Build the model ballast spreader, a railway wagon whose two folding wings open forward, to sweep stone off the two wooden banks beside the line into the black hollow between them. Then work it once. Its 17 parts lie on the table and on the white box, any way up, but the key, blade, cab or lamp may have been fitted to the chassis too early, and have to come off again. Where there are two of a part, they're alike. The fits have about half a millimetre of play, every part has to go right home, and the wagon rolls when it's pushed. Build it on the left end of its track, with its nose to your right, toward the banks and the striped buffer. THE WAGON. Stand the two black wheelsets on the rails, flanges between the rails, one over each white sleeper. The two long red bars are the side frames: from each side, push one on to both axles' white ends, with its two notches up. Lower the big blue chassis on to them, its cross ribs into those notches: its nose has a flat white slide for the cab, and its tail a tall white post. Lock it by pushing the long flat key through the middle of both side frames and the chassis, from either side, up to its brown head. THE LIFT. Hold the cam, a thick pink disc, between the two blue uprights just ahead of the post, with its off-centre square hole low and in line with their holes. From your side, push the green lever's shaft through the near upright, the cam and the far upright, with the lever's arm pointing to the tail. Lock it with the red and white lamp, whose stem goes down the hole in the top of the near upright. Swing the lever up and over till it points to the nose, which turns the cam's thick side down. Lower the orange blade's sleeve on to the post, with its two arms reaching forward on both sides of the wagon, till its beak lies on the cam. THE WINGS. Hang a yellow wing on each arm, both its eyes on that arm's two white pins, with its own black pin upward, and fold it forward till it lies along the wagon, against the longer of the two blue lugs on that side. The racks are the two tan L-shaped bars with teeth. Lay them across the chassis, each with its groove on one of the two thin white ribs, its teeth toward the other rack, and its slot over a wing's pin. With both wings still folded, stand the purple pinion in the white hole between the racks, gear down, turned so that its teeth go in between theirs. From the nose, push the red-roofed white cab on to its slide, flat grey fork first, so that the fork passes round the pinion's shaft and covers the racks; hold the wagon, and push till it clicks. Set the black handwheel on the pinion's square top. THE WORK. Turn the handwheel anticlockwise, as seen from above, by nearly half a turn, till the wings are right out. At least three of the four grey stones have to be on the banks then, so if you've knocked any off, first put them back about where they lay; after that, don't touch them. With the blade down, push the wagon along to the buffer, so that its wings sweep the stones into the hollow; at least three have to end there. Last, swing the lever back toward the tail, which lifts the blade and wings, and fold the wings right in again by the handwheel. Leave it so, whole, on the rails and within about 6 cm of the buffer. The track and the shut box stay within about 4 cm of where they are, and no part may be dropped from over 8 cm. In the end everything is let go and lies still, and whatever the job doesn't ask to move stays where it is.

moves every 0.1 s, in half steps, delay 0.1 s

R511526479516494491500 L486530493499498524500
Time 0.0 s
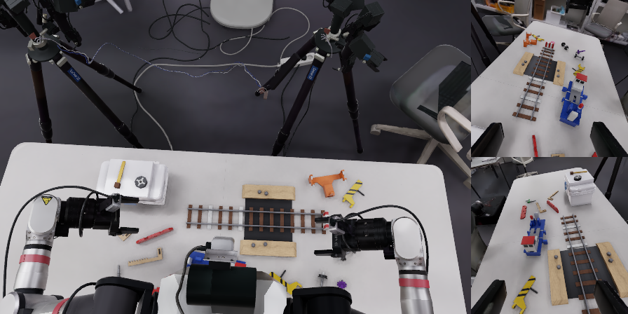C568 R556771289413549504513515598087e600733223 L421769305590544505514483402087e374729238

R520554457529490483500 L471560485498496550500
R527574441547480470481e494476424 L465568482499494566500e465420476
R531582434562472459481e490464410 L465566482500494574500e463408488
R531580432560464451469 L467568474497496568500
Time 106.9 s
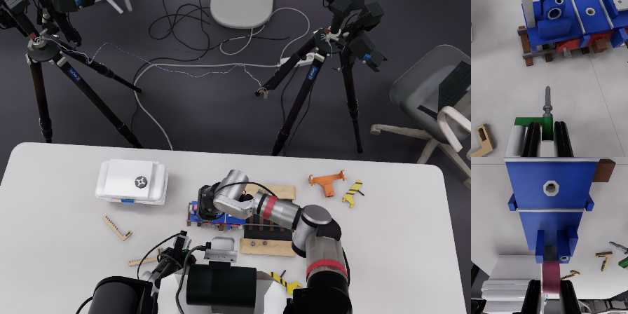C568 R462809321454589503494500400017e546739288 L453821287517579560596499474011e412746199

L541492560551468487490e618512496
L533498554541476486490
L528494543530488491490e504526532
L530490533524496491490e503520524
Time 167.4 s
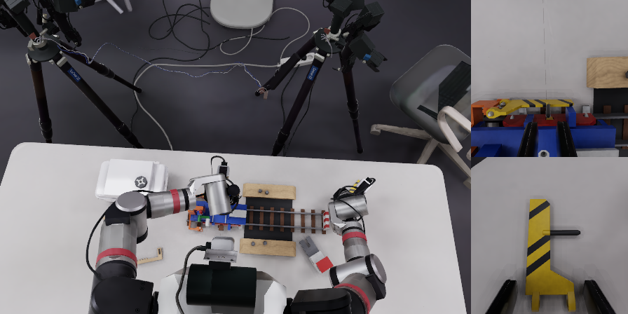C568 R607841335532588534572500431058e577750261 L483819335502597525600501490016e427734297

R500500502500500500460
R502500500500500500460
R500500500500500500460
R500500500500500500460
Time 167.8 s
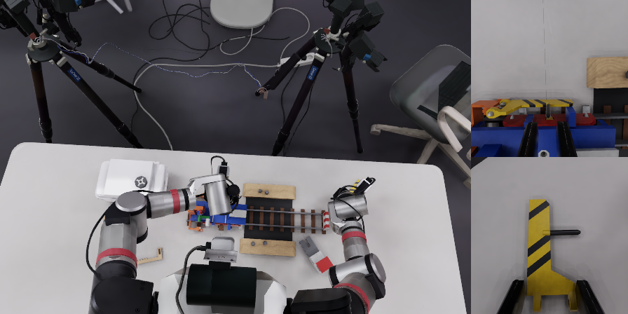C568 R607841335533588534572500431049e577750261 L483819335502597525600501490016e426734296

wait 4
R500488500 L509482472499480486500
R500478500 L517464445499462472500
R504466500 L522458429492446458500
R502458498 L524456427487432449500
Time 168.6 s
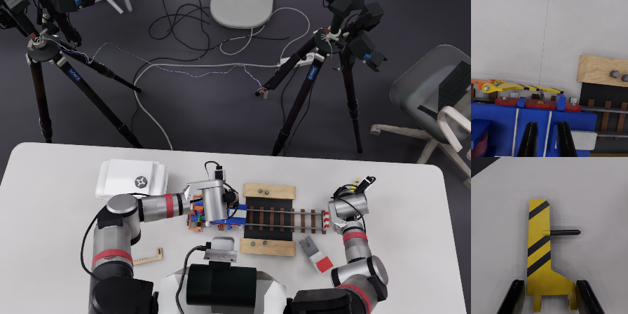C568 R607838335532588534572500431049e579749259 L485814328511596525598486512016e420735294

R486440497490478498490e522498469 L521458431481428447500
R468426494480456495490e531488472 L521460433477430447500
R456412494474434495490 L521460437471432447500
R449408489468414494490 L523460433467434448500
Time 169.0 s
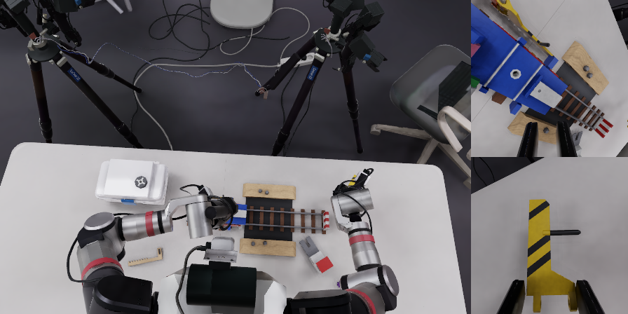C568 R602824334526591531586492450049e585747254 L490805314535591524567458562016e407742281

R445420489470406495490 L528460428463436450500e473550401
R439434489472406497490 L538460420457438448500e488552388
R433452487476406499490 L548502456470458463500
R427466488480402503490 L550546494485480483500
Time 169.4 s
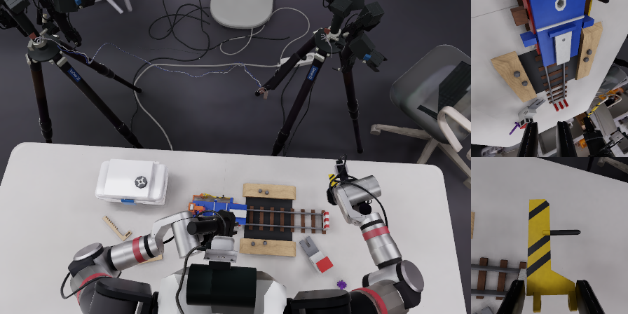C568 R589809331510597522597486520049e595736256 L497798301555580522516464592016e402751264

R427482486484402505490 L528536503494492494500
R427490488488404507490 L508510498
R427496484493404510490
R429498486497404512490e501478526
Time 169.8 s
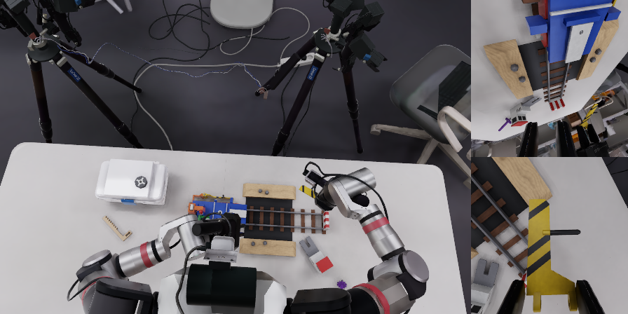C568 R573805328492599512557495582049e596732261 L502803301558579521509468594016e406755260

R431500485503404514490e499482524
R431500487505404518490
R429502486509406520490
R423500486513406523490
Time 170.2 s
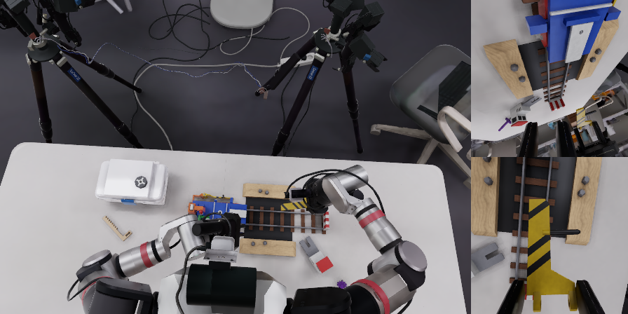C568 R558805325474597502487495599049e595730265 L502803301558579522509468594016e406755260

R421500484517408525490
R421500484519410527490
R417502482524410531490e477508523
R413502482528412533490e473510523
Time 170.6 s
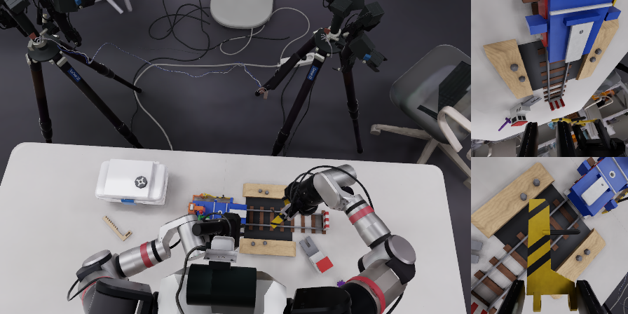C568 R541805322458590491429473565049e590733269 L502803301558578522509468594016e406755260

R405504481532416534490
R393506477534418536490
R399510479530434531490
R409514481523452527490
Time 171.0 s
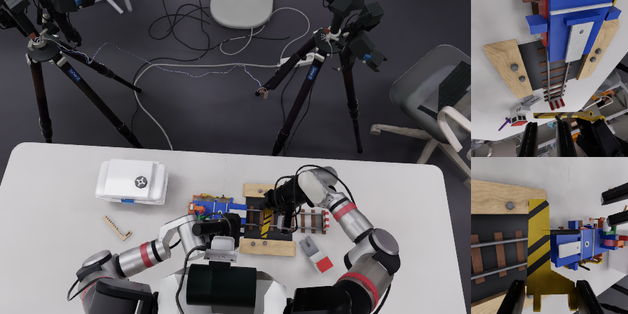C568 R520806318444581481417444505049e583737273 L502803301558578521509468594016e406755260

R449510489511476513490
R486504497
hold
hold
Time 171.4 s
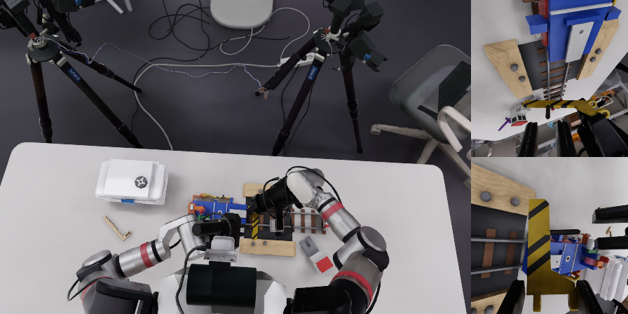C568 R511807316440577478423437488049e577740275 L502803301558578521509468594016e406755260

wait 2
L512516503
L522530507
L520528507
L516522507
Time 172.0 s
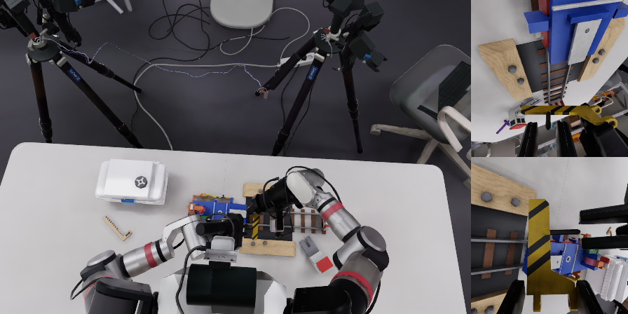C568 R511807316441577478423437488049e577740275 L505807301558578521508468594016e409756260

L510512505
L506506502
L502502502500500502484
L500502500500500502484
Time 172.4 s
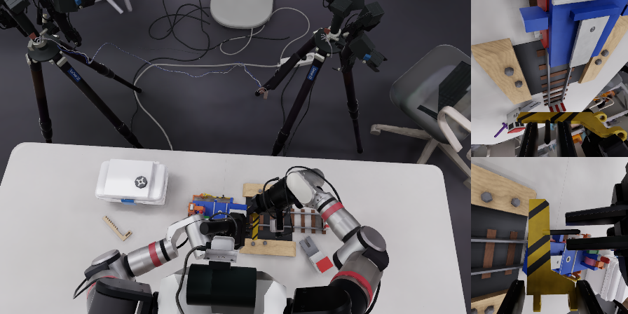C568 R511807316441577478423437488049e577740275 L506809302558579522508468594011e411757261

L500500500500502500495
hold
hold
hold
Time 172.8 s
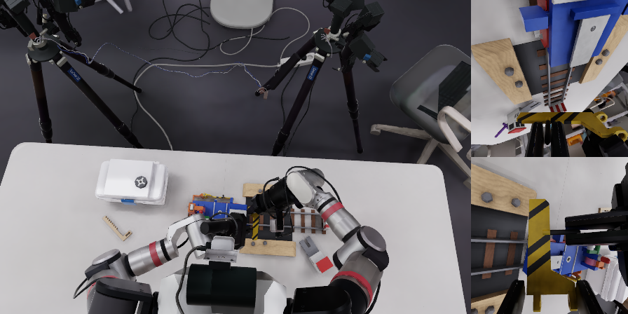C568 R511807316441577478423437488049e577740275 L507809302558579521509468594005e412757261

hold
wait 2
R500500500500500500514
R500500500500500500513
R500500500500500500511
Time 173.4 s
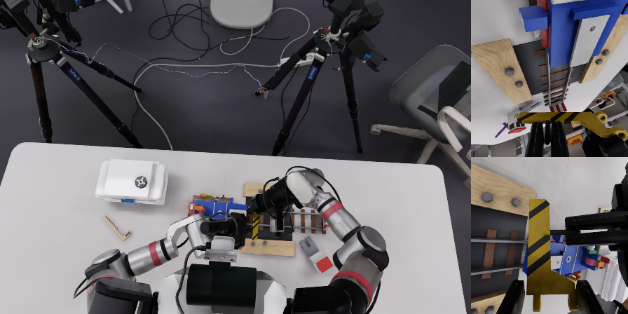C568 R511807316441577478423437488054e577740275 L507809302558579521509468594005e411757261

hold
hold
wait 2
R510486503
R520472507
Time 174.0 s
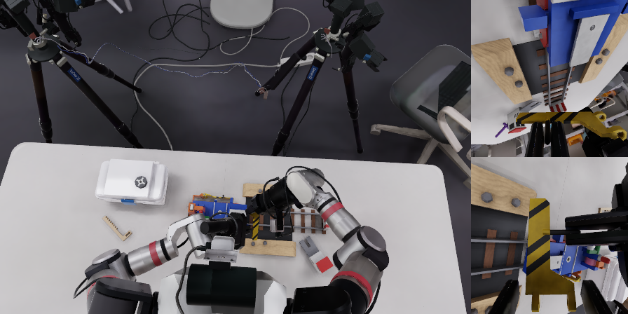C568 R512807316441577478423437488060e578740275 L507809302558579521509468594005e412757261

R533456514 L494462500484484505496
R539450516 L486422499466470510496
R560466497506502494500 L478396503453452514496
R579484474509504488500e576454462 L460400502441436521496
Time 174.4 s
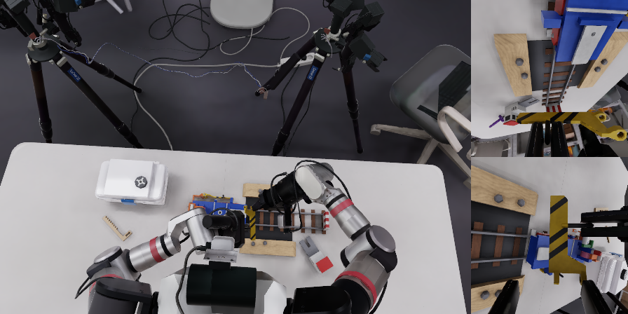C568 R519799318441578478423438487060e584735274 L503800301549586515494487599005e414757264

R604496453515506475500e593438443 L444452503443428525496
R617496444518506467500 L432508501447426531496
R619496440520504465500 L454562496450424539496e531494524
R617494442522506465500 L488588497454422540496e550490532
